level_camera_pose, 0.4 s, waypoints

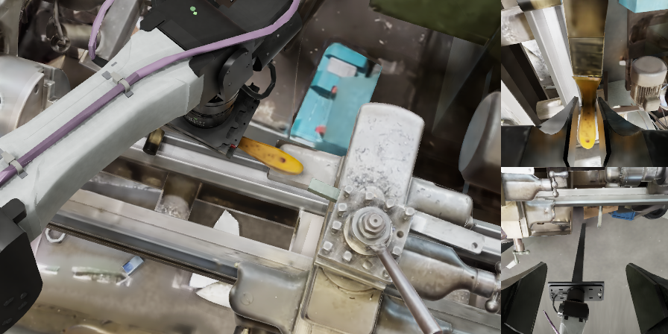R 307 477 22, 13 89 43, 95 1 -32, 87. L -21 731 310, -11 98 19, 44 -12 89, 19. Camera 785, 1 94 35, 100 -1 0
R577619255513589543595501468087 L495683327489598519544488589019

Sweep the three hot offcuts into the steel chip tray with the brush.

L495683329488597520542487590000
